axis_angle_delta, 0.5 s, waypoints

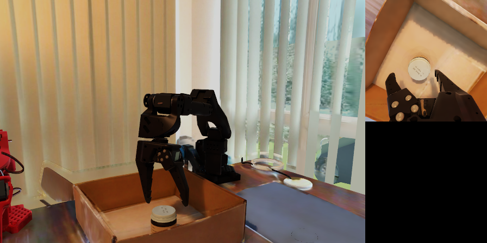R 166 -241 67, 12 -18 -98, -83 -56 0, 58. Camera 587 -427 265, -87 47 -16, 48 88 1

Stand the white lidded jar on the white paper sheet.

position: 0.1 0.0 -1.7; rotation: 0.79 0.58 0.23 1.4; gripper: 5.3
